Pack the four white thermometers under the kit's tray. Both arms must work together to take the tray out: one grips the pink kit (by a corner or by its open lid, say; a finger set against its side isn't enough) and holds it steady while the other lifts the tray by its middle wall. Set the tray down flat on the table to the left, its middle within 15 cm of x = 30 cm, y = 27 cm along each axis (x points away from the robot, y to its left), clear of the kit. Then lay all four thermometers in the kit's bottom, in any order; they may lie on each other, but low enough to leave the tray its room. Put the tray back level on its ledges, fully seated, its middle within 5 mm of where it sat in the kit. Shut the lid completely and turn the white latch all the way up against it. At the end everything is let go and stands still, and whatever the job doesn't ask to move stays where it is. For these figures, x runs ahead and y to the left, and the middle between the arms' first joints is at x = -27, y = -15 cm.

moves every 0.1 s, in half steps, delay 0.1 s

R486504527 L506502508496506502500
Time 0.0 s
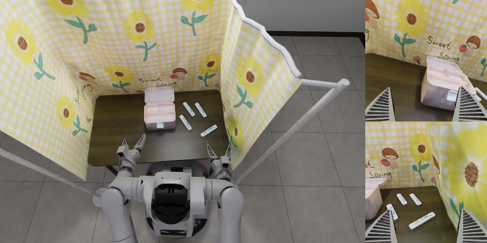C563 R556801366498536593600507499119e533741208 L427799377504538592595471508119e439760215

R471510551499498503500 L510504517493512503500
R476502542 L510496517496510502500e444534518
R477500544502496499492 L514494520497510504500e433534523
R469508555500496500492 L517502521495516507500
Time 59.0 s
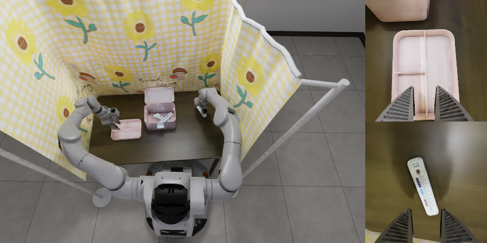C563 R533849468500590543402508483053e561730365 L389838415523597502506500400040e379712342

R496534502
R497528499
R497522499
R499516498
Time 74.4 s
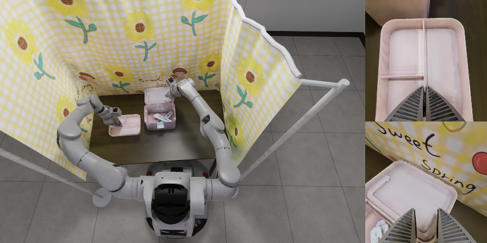C563 R476821471467585541580503560039e532747361 L392836415523597502507500400002e381707343

R498500496
R500502496
hold
hold
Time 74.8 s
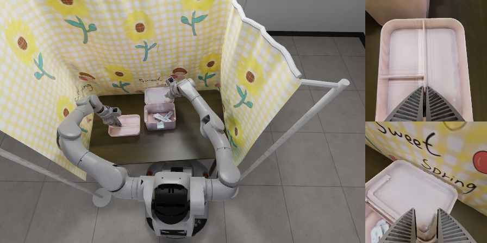C563 R476821471467585540580503560039e532747361 L392836415523597501507500400002e381707343

hold
hold
L504474503500500500504
L509450505
L517434507
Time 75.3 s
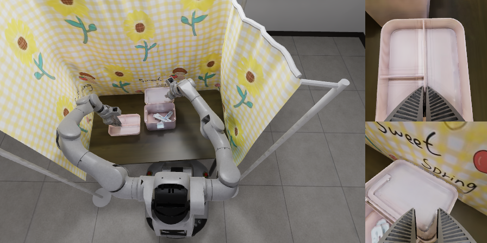C563 R476821470467585540580503560039e532747361 L393833415523597502506500400002e381705342

L520430508
L520434508
L536450514
L553466519
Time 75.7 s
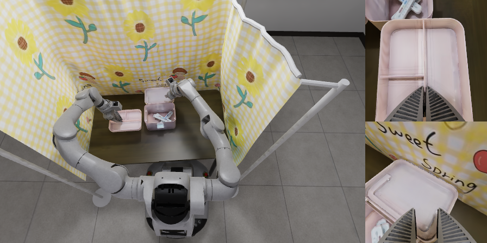C563 R476821470467585540580503560039e532748361 L397820417523597502507500400002e381699340

L565470520
R502500504501506502500 L568482521
R504498509502510504500 L568494523
R503504507502510504500e513510498 L569500520
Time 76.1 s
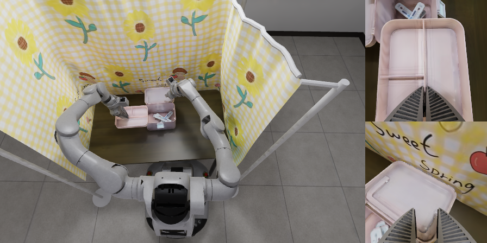C563 R476821471467585542582503558039e532748361 L410815421523597502507501400002e384695342

R502504504501506502500e513506500 L545504510
R511500515505510502500 L545504510
R510494522507516505500 L559504516
R508504516503520507500 L571504519
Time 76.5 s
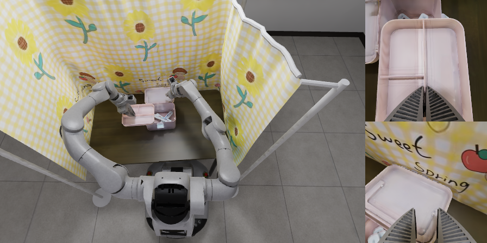C563 R478820473468583546586505551039e534750360 L421815425523597502507501400002e389694347

R503508507502512504500 L542506509
R498506505503510505500 L540506510
R502500514504516509500 L557504517
R504502518506520508500 L571504519
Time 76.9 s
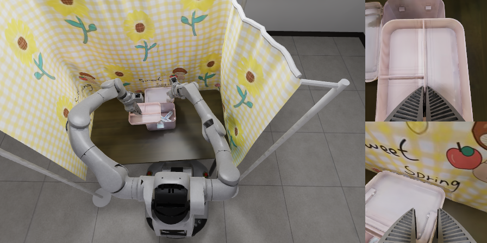C563 R480821476470581551591507541039e533754358 L432815428523597502507500400002e395694351

R498504510504512505500 L543506511
R498504510505514506500e505520491 L541504511
R505498520507522510500e503526488 L557502517
R512502521507520505500 L559504516
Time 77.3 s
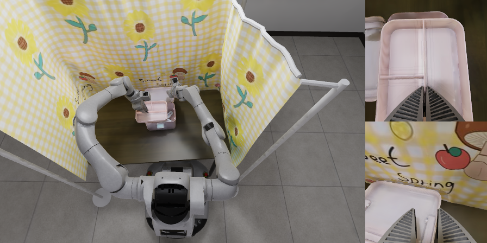C563 R481821478473578557595511530039e533759356 L443815432523597502507500400002e402694355

R509502520508522507500 L548510513
R507498523510528511500 L544510512
R502514523509526509495 L529522506
R497528521508520507495 L516534501e505528511
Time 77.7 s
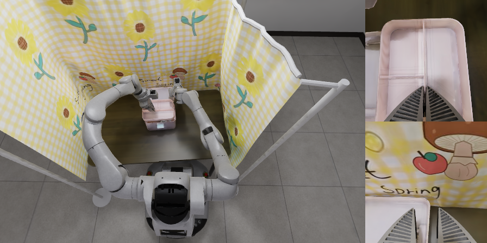C563 R484821483480573566598514514038e531764353 L453816435523597502506501400002e409696359

R501542520504512505500 L506542499e498532510
R499554516 L496548495
R495544513 L492544497
R496526515 L497534499
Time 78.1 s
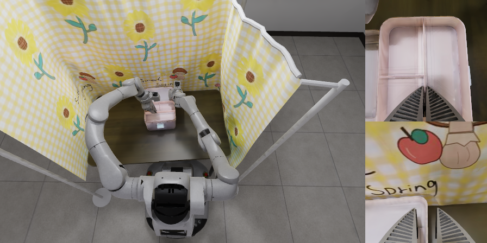C563 R485831486483572568598517506034e528766351 L454823435523597502507500400002e410700361

R497512512504498498495 L499526498
R498508510 L499520498
R497504508 L500514500
R497500508 L500512500
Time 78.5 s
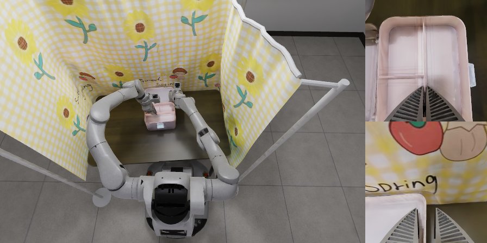C563 R485836487483571568598517507029e526764351 L454828435523597502507500400002e410703362

R496496506502500499494 L500508500
R496494506502500499494 L497504499
R496492506504500498488
R496490506504500498488
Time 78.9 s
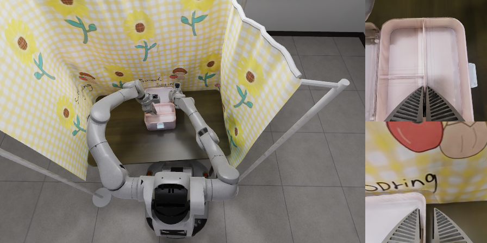C563 R485836488483572568598517506021e526763351 L454829435523597502507500400002e410704362

R498492505504500498490
R497496504502498499493
R499498503502498499495
hold
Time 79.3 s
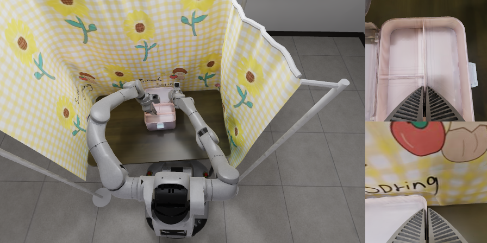C563 R484835488483571569598517507002e525764351 L454829435523597502507500400002e410704362

hold
hold
R500496500 L501502497
R501494497 L502502495
R501488493 L502502490
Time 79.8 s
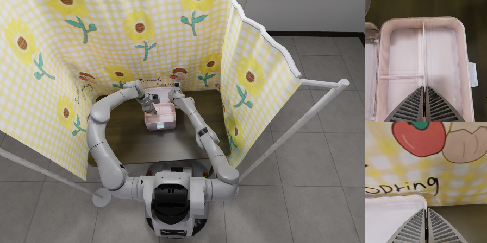C563 R484835488483570569598516507002e526764351 L454829435523597502507500400002e410704362

R502482490496498500500 L504502485
R498468487494496501500 L503500483
R497452488494494501500 L502500486
R497438488496492500500 L498502492
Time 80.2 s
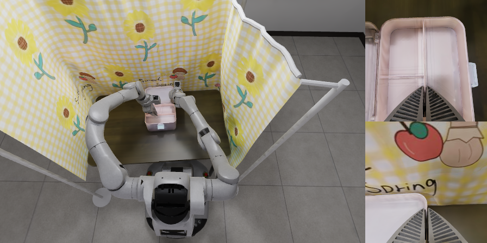C563 R486831487483572567599515508002e528764351 L455829434523597502506501400002e409703362

R498434486496490500500 L497502495
R495458489496494500504 L498502496
R497466488497496499500 L497502499
R495460485497496499500
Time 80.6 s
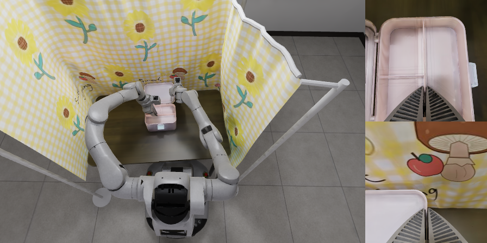C563 R486821485482574565598514512002e530762354 L455828433523597502506501400002e408703361

R493460486496494500500 L496502502
R495476489
R497480490497496499500 L497502504
R497480490 L498502505
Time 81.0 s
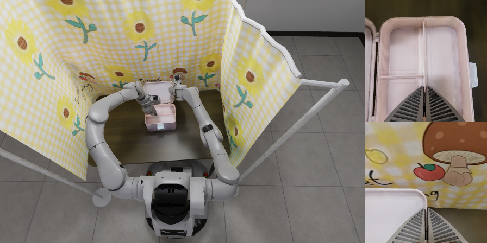C563 R485815483481575563598513515002e530760355 L455828433523597502507500400002e409703362

R496480491 L496502506
R496482491497498499500 L496502506
R497484493 L496502506
R495484494 L497502508
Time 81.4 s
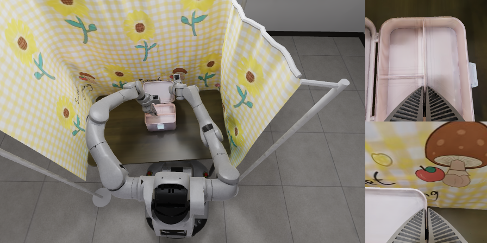C563 R486812481481576563598511516002e530759355 L455829434523597501507500400002e409703362

R496488495 L496502506
R496486495510498502500 L496502506
R495484494520498504500 L497500508
R504498494512500503500 L497502504
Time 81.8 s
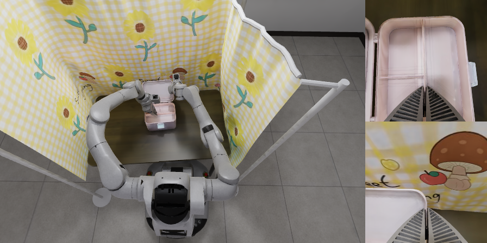C563 R484809481480573566598511517002e531761354 L454828435523597502507500400002e410704362

R505506497
hold
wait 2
L498500501500498500525
L500500500500498500525
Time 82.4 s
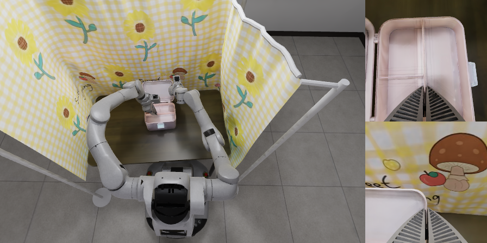C563 R485809480480570568598511518001e533766352 L454829435523597502507500400006e410704362

L500500500500498500516
hold
hold
hold
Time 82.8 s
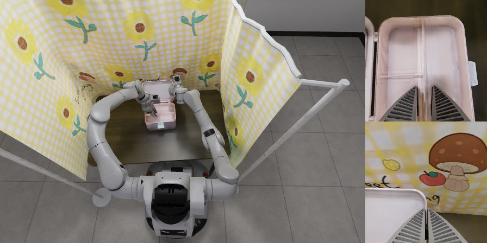C563 R485809481480570568598511518001e534767351 L454829435523597502507500400025e410703362

hold
R499494494509500500500 L496478500
R500488487516500501500 L491456500
R504486480525502501500 L485436501
R506486475530502503500 L482428500
R503494479521500503500 L485446501
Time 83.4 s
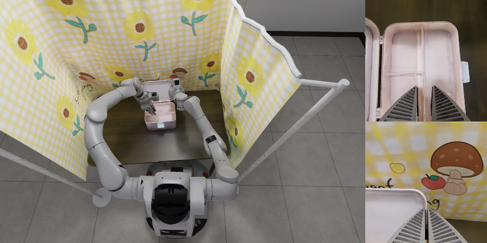C563 R485805478479560577598510519001e538776345 L453820435523597502508500400025e408699360

R505494478519500502500 L491444500503500501495
R501488475526500503500 L494434496503500501495
R502492477523500502500 L495438498504500500500
R505494473523500502500e526544439 L496438497505500502493e478470477
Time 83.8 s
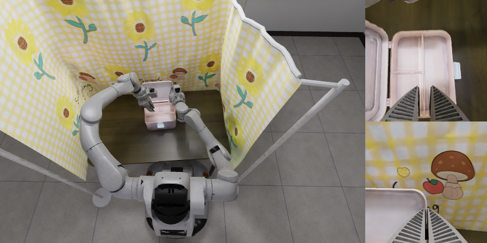C563 R485803474479545586598508520001e545787333 L451809434523597503508501400020e405692356

R503490470528500502500e529542431 L497432495505500502494
R500496473523500502500 L499438498
R500500473523498502500 L499436503505500502496
R501496469528498502500 L500428504507500501495
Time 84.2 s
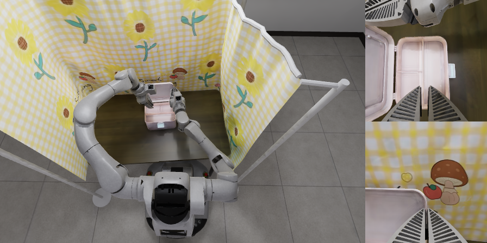C563 R486800470478529593598505521001e550794322 L451797433523597505508504400012e402687352

R502500472524500504500 L500436504507502501500
R502502472524500504500 L498442523509502500500
R502500468528500502500 L497440539509500500500
R502502472521500503500 L497450539509500500500
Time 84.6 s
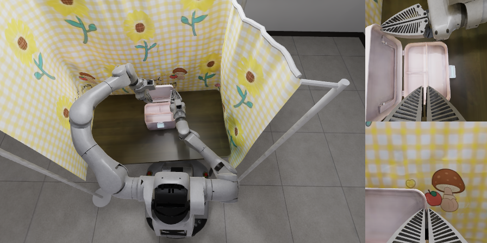C563 R486799465478510597597503522001e555798312 L451785435522597510508508401005e402682349

R503504474521500503500 L497470550510502502495
R500502471525500501500 L496482566510502502495
R501504475521500503500 L499490558507502501500
R499504480517500503500 L498502556507502501500
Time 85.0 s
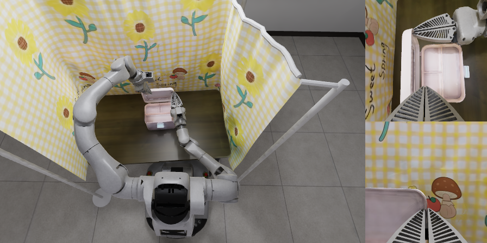C563 R487798460478493597598501522001e555800307 L450778446522596516508515401000e406681351

R499504483516500501500 L496508566508502503500
R498504486513498500500 L498508556505500502504
R497504490510498502500 L499528545504502500500
R496502491509500500500e478502495 L499546545
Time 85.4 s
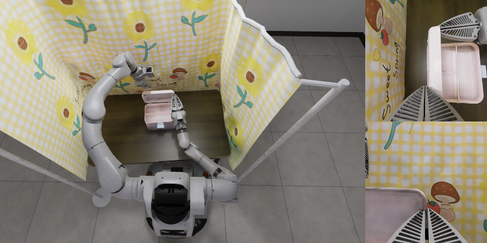C563 R488799457478482596597499522001e553801305 L449779458522595521508519402000e413686356

R495500494504500500523e482502495 L498550532
R497500499501500502523 L501546517
R508504474500500500513 L503524488
R515508448 L506506466
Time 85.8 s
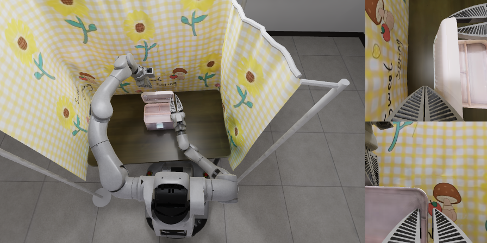C563 R487799454477479595597499523022e551801303 L449788463522595521507520402000e416692360

R513518434497498499495 L501498451
R507524430494496501495 L501496446
R503524428493496499500 L502498444e453466462
R499518456495498498500 L500496467
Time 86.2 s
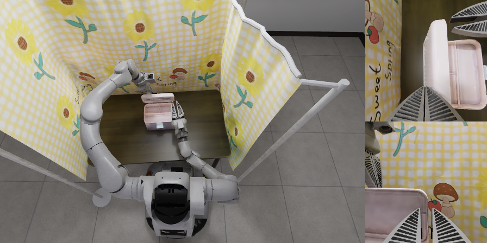C563 R488801442476480595597500525017e557802294 L450789453522595521506520402000e407687355

R496518455493496499494e515500457 L500500467
R494516441491494500494e522498445 L503512454
R497520428491494500500 L504518443
R501516455495496498500 L500508462
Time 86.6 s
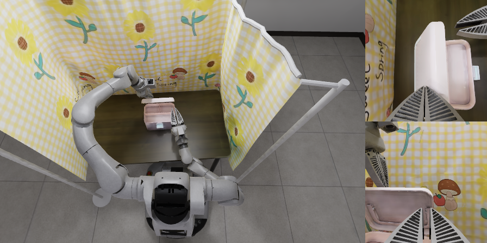C563 R487804430472485595596502529011e562802285 L451791445521595521506520402000e401684350

R495520458495496498495 L499514465
R489526445490494498495 L502526457
R483534433488492499500 L504534447
R490526456493494499500 L502520466
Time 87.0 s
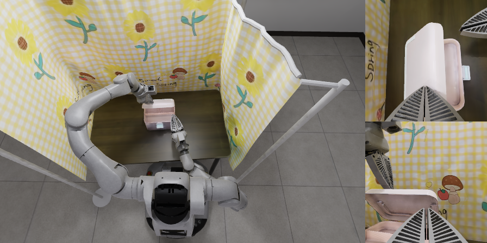C563 R485807420468489594595503532003e567801277 L451795436522595522506521402000e396684347

R484534466492496497496 L501526471e475516490
R472542460490494498500e492498470 L502538466e472522491
R464552453489492496500e489498468 L500550458
R480536472492496497500 L498532472
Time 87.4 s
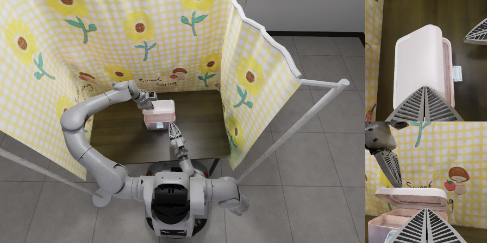C563 R481815411464495593593504536000e568799272 L452801430522595522507521402000e391687345

R479538484492498497500 L498530481
R465552481492496497504 L499534483
R456562477491494495500 L498542477
R472536489495498498500 L499528483
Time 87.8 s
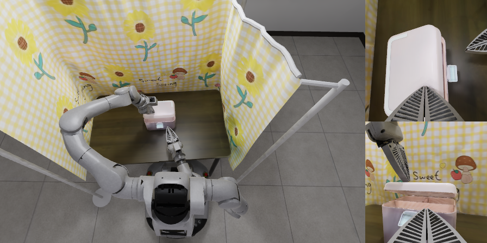C563 R475825406461502592592504539000e566800269 L453807426522595522507521402000e389689344

R473530500495498498500 L499520489
R469538504495498498500 L498518492
R468542507495498498500 L498520492
R472532507496498497500 L498516492
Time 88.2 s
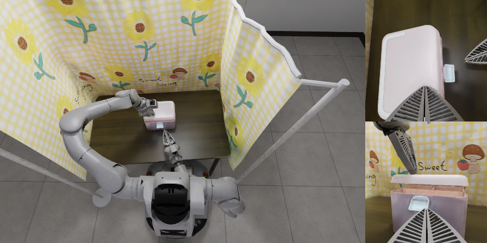C563 R470833404460506591592504540000e561801270 L453811424522595522507521402000e388691344

R483514506 L499512494
R486512507 L498510496
R486512509498500501500 L498510496
R485510510 L498508496
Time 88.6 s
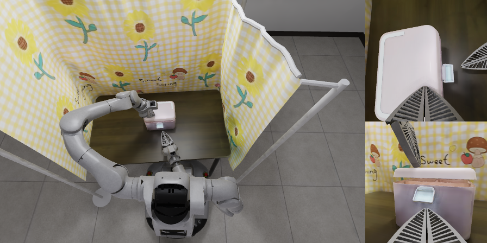C563 R467838405460508591592504540000e558802271 L453812423522595522507521402000e388691345

R489508510 L498508496
R491506509499500498500 L498506496
R490504507 L498506496
R490508507 L499506498
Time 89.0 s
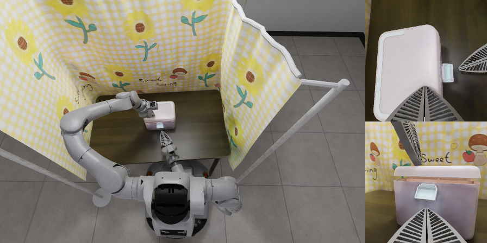C563 R465840406460509591592504540000e556802273 L453813423522595522507521402000e388692345

R492508506 L499506498
R495500504 L499508498
R497494504 L499510498
R497494504 L499506498
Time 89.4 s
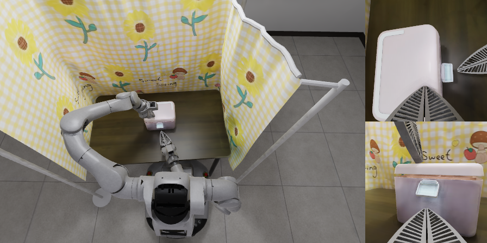C563 R464842407460510591592504540000e554802273 L452814423522595521507520402000e388692345

R497494504
R497494504
R497496504
hold
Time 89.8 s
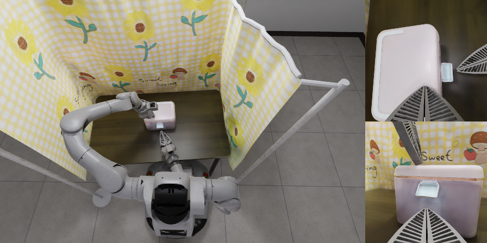C563 R464842407460510591592504540000e554802274 L452815423521595521507520402000e388692345

hold
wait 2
R493504514 L500504500
R487506528498502501500 L500506500
R490500531 L500506500
